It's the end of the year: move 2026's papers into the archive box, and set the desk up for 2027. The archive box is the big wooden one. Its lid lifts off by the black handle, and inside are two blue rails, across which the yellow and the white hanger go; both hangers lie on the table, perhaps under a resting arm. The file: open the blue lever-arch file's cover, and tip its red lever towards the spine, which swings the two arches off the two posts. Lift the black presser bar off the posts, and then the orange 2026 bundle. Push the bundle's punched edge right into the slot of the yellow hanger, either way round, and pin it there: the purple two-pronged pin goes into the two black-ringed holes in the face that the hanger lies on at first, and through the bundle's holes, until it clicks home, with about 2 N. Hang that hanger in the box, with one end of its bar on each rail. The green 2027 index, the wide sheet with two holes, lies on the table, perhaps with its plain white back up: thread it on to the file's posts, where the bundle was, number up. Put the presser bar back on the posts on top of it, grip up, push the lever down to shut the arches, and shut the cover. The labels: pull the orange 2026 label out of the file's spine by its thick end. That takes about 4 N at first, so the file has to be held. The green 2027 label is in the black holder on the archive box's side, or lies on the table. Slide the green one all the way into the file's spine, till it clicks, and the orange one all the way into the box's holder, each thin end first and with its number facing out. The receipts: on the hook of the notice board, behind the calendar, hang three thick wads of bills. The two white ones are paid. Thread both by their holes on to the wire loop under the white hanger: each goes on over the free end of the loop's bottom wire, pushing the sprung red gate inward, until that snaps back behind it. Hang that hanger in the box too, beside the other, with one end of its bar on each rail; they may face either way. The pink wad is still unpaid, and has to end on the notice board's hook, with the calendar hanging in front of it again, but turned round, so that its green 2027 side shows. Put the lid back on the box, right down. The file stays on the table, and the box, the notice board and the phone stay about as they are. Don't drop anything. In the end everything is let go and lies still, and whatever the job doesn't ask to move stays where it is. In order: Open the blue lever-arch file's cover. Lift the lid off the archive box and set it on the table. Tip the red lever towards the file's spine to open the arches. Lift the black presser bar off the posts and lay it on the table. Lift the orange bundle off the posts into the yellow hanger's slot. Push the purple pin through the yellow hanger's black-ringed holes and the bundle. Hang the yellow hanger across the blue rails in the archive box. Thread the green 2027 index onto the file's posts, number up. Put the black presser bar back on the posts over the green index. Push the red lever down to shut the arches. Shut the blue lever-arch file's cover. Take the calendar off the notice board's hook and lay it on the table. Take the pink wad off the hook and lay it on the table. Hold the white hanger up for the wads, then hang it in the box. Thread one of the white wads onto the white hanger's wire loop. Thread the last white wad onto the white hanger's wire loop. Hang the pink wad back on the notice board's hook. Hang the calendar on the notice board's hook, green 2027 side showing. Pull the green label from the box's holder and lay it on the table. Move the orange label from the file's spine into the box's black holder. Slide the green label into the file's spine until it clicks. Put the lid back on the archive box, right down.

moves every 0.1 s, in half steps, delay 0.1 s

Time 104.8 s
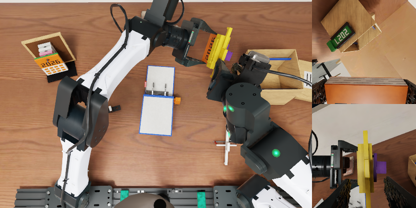C570 R541640327501533594595530488040 L539663351589545499531441575080

hold
hold
R500504512
R500510522498500502500
R499512518
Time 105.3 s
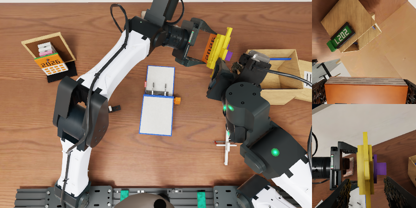C570 R542640328502533595595530487040 L539663351589545499531441575080

R493512517
R491508517499494504500
R491508517
R490510511498494502500
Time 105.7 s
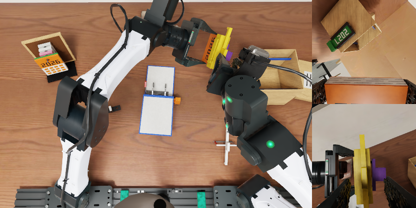C570 R543641331504533594594530486040 L539663351589545499531441575080

R490508511498494502500
R492508513
R492506509
R490506509498494500500
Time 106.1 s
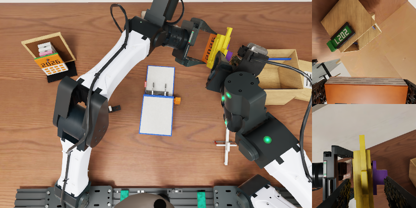C570 R543642334504533594594531486040 L539663351589545499531441575080

R489504508498494502500
R491504507
R491502505
R491498503
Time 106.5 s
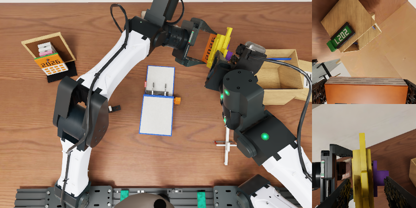C570 R542644335503534594594530486040 L539663351589545499531441575080

R492496501
R492496501
R492496501
R494496501
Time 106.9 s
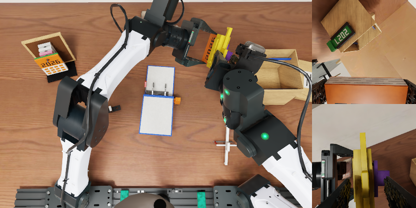C570 R542644335503534594594530486040 L539663351589545499531441575080

R496496501
R498496500
R498496500
R500494500
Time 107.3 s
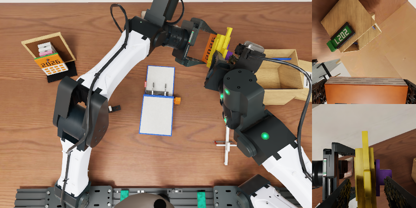C570 R541644335501535594594531488040 L539663351589545499531441575080

R500494500
R500494500
R500494500
R500494500
R500494500
R500494500
R500496500
hold
R502498500502500500460
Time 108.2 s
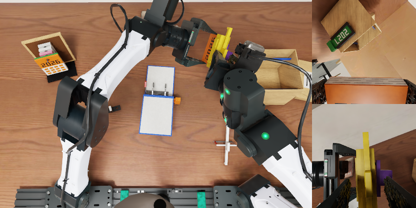C570 R541643335501534594594531488040 L539663351589545499531441575080

R502498500502500500460
R500500500500500500485
R498500500500498500493
R498500500500500500493
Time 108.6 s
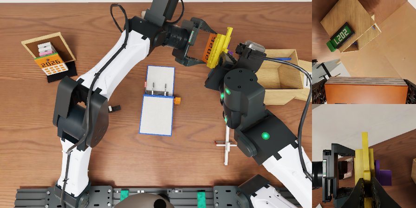C570 R542643335501534594594531487008 L539663351589545499530441575080

R498498500502500500493
hold
hold
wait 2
L500500498500500500514
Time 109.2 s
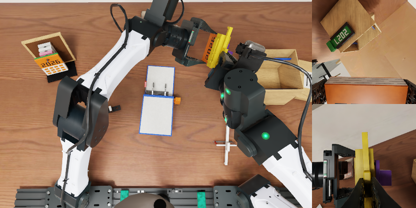C570 R542643335501534594594531487008 L539663351589545499530441575080

L500500498500500500514
L498500498500500500513
hold
hold
